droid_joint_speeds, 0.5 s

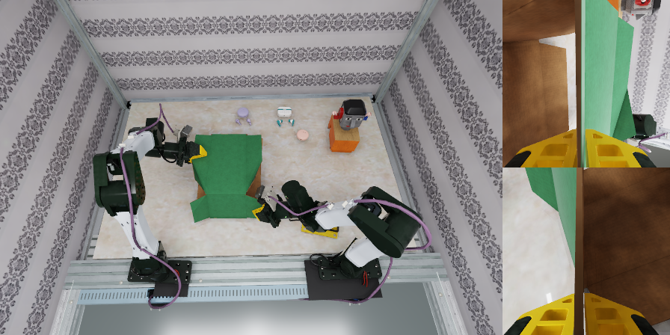R joints 44 88 21 33 -30 -3, 182 -8 58, 15 86 -49, 92 -30 -24, 2. L joints 6 111 76 -53 71 1, 365 172 146, 7 -94 -34, -2 -35 94, 3. Camera -151 2 956, 49 0 -87, -2 -100 -1

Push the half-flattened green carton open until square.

[0.01, 0.07, -0.02, 0.14, 0.02, -0.08, 1.00, 0.01, 0.02, 0.03, -0.10, 0.00, 0.09, 1.00]
